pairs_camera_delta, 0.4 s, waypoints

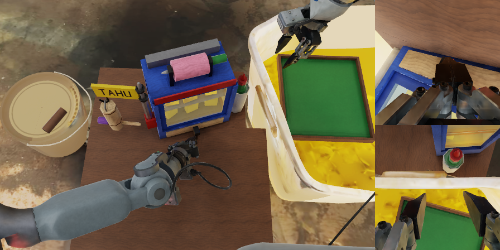R 236 -167 823, -29 47 84, -28 -88 39, 46. L 26 38 1012, 37 -36 85, -90 8 43, 1. Camera 969, 0 -40 -92

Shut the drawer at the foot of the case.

R: position x=+0 y=+0 z=+0 rotation rx=+0.0 ry=+0.1 rz=+0.0 grip=+1 | L: position x=+0 y=-5 z=-1 rotation rx=+0.7 ry=+0.1 rz=-0.1 grip=-1
